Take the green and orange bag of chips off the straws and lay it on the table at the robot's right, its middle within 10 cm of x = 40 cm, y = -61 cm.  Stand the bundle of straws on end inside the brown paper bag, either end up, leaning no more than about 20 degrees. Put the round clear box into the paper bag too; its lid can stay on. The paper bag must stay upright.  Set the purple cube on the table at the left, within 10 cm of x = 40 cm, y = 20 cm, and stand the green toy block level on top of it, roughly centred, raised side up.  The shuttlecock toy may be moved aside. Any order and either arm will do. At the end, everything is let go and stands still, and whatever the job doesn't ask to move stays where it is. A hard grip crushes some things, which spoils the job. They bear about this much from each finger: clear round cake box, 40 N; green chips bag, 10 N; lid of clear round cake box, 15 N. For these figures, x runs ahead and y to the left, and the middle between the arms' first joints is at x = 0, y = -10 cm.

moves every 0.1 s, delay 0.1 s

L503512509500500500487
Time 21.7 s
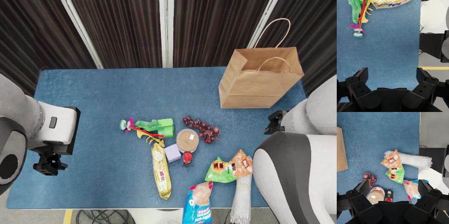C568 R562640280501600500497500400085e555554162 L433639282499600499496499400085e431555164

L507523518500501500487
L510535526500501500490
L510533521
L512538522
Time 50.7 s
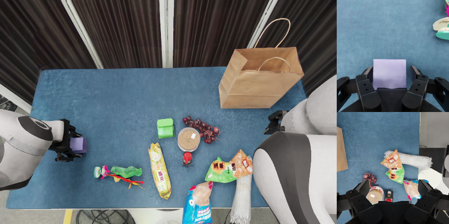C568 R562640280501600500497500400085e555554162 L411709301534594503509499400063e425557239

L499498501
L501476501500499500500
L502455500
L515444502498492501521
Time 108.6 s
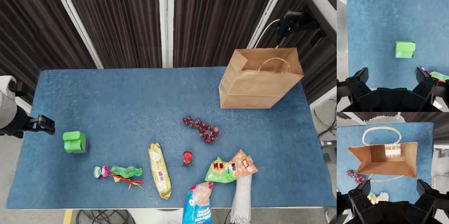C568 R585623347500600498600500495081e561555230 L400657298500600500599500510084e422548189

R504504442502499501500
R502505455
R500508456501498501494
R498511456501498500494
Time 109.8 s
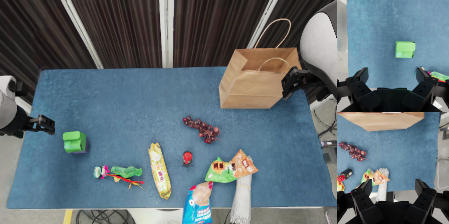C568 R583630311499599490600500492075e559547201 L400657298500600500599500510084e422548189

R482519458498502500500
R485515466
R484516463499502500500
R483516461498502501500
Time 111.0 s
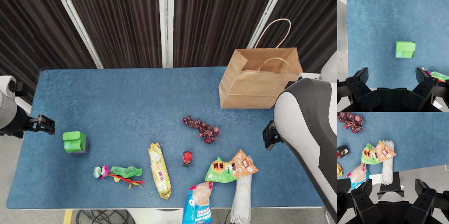C568 R572643281498597478599499485075e556548180 L400657298500600500599500510084e422548189

R477517455497503502500
R480514464498502503500
R479515463498502503500
R477517461498502504500
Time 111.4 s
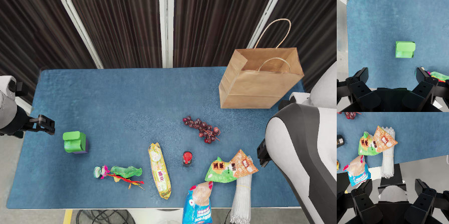C568 R568647270498596473599498483075e556550173 L400657298500600500599500510084e422548189

R475520457497503504500
R478517466498502504500
R479523469499502503500
R479529471499502503500
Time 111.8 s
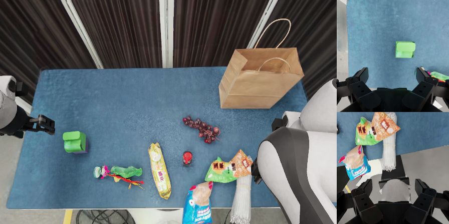C568 R565652260496595469598498481075e555552167 L400657298500600500599500510084e422548189

R479536471498503504500
R482530479500502504500
R485535487501502503500
R487540494502501503500
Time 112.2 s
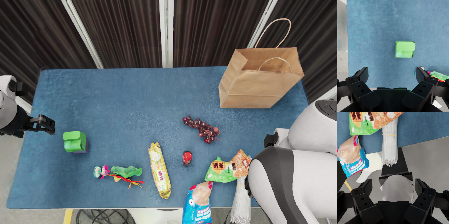C568 R562661252495593465598497480075e555553165 L400657298500600500599500510084e422548189

R487547496502501503500
R487540498501501503500
R489543500501501503500
R490545504501501503500
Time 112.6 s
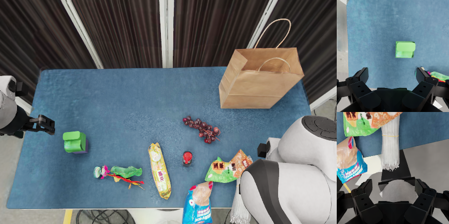C568 R561671250495594466598497479075e555552168 L400657298500600500599500510084e422548189

R491548506501501503500
R491541505500501503500
R492538504499501503500
R493533504500501503500
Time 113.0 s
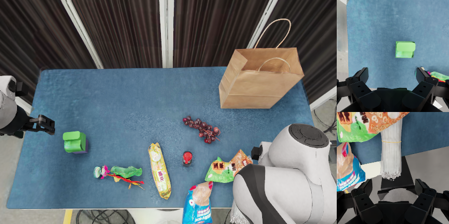C568 R560682251495594466598497479075e556549178 L400657298500600500599500510084e422548189

R493530504500501503500
R493527504500501503500
R493523503500501503500
R493520503501501503500
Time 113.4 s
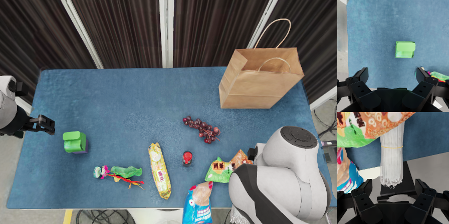C568 R560689252495594466598497479075e557547188 L400657298500600500599500510084e422548189

R494517503501501503500
R494516503501501503500
R494515503501501503500
R495515503501501503500
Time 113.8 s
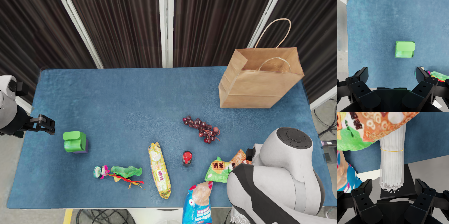C568 R560693252495594465598497479075e557547193 L400657298500600500599500510084e422548189

R495512502501500503500
R495509502501500503500
R495507502501500503500
R495505503502500503500
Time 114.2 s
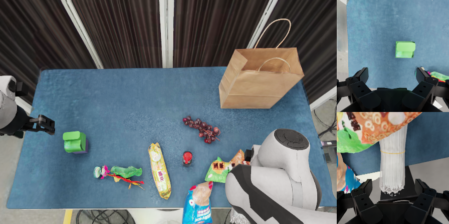C568 R560695252495594465598497479075e557547196 L400657298500600500599500510084e422548189

R495505503502501503500
R496504502501500503500
R498503500
R499502499
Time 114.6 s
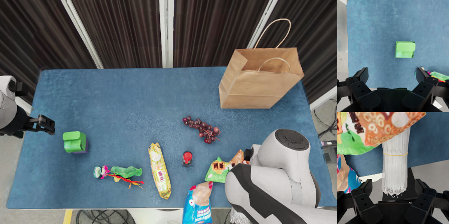C568 R559696253493594466598499478075e558547197 L400657298500600500599500510084e422548189

hold
hold
hold
hold
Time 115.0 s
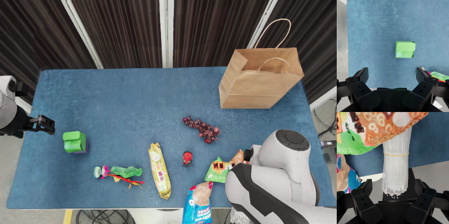C568 R559697253493594466598500479075e558547198 L400657298500600500599500510084e422548189

R501510500
R502518499
R502524498
R502525497499499500500
R502523498
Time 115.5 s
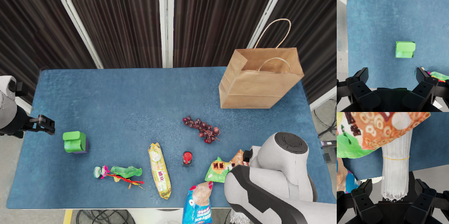C568 R559701253493594468598500479075e558547202 L400657298500600500599500510084e422548189

R502519499
R502512500
R501510501
R500509502
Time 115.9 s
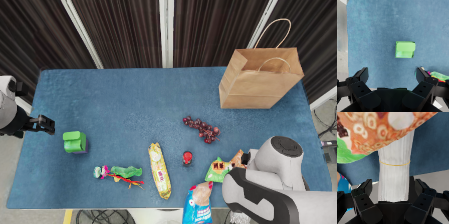C568 R560706252493594467598500479075e558548210 L400657298500600500599500510084e422548189

R500509503
R500510503
R500509503
R500507503
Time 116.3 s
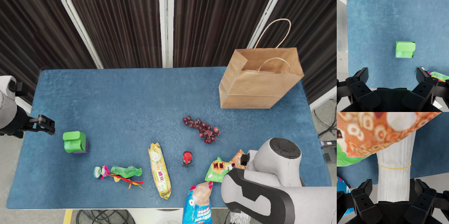C568 R560708252493594467598500479075e558548213 L400657298500600500599500510084e422548189

R500504503
R500502504
R500501504
R500500504500499500460
